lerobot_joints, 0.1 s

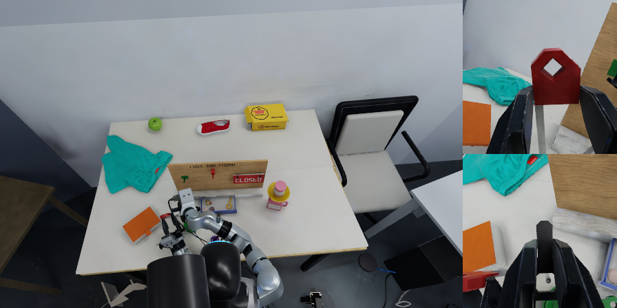R joints -84 12 32 26 86 39 -65, 350 170 161, 68 43 -60, 35 -90 -25, 12. L joints -5 30 -26 -3 -22 -44 51, 297 227 133, 86 39 33, 27 -89 36, 36. Camera -82 -23 1177, 55 -2 -84, -5 -100 -1
{"right_j1.pos": -84.2, "right_j2.pos": 11.8, "right_j3.pos": 31.9, "right_j4.pos": 26.2, "right_j5.pos": 86.1, "right_j6.pos": 39.4, "right_j7.pos": -65.0, "right_grip.pos": 15, "left_j1.pos": -5.4, "left_j2.pos": 29.9, "left_j3.pos": -26.3, "left_j4.pos": -2.8, "left_j5.pos": -21.6, "left_j6.pos": -44.4, "left_j7.pos": 51.4, "left_grip.pos": 45}

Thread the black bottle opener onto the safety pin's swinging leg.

{"right_j1.pos": -83.3, "right_j2.pos": 12.5, "right_j3.pos": 33.5, "right_j4.pos": 28.6, "right_j5.pos": 84.3, "right_j6.pos": 38.0, "right_j7.pos": -62.5, "right_grip.pos": 0, "left_j1.pos": -5.4, "left_j2.pos": 29.9, "left_j3.pos": -26.3, "left_j4.pos": -2.8, "left_j5.pos": -21.6, "left_j6.pos": -44.4, "left_j7.pos": 51.4, "left_grip.pos": 31}
